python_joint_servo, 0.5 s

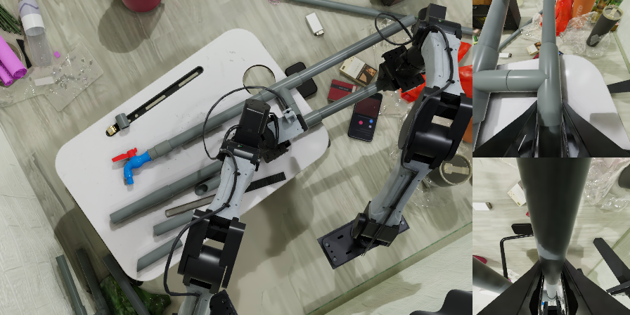R joints -43 127 96 -70 -12 47, 298 -456 17, 0 29 -96, -100 2 0, 26. L joints -44 125 79 -13 28 38, 303 -179 16, 0 -67 -75, -100 1 -1, 33. Camera 151 42 1285, 12 -7 -99, -46 -89 0
right.servo_j([-0.742, 2.221, 1.668, -1.218, -0.216, 0.820])
right.gripper.move(0.026)
left.servo_j([-0.771, 2.179, 1.384, -0.220, 0.493, 0.659])
left.gripper.move(0.033)

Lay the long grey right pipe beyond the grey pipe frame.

right.servo_j([-0.780, 2.307, 1.818, -1.286, -0.197, 0.779])
right.gripper.move(0.000)
left.gripper.move(0.000)
